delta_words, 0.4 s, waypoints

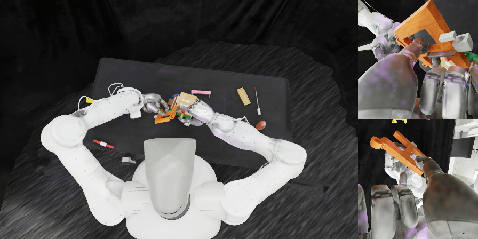R -9 1025 345, -84 51 16, 28 67 -68, 32, tips -46 -75 199, -44 -115 199, -24 -78 98, -3 -82 92, 18 -87 80. L -74 1053 358, 62 58 -53, 10 62 78, 13, tips -41 82 193, -42 103 194, -25 75 101, -5 78 96, 15 80 86. Camera 1288, -1 96 30, 100 1 0

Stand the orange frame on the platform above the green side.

R down 2 near 1 tipright 1 open 2t500499500i500500500r500500500 L right 4 up 1 near 3 tipnear 1 close 13t500500500l500500500
